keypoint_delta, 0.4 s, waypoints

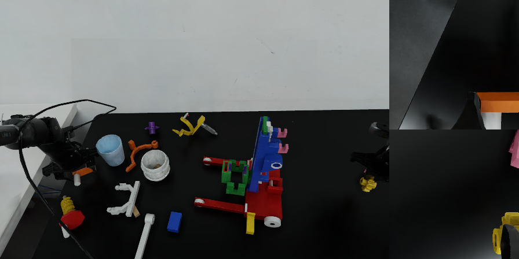R 430 551 333, 13 96 23, 89 -1 -45, 11. L -354 587 392, -1 98 18, 91 -7 41, 58. Camera 635, -3 73 68, 100 4 0

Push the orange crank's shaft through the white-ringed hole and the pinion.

R500500500510499495490500505 L500495499461502486535497519
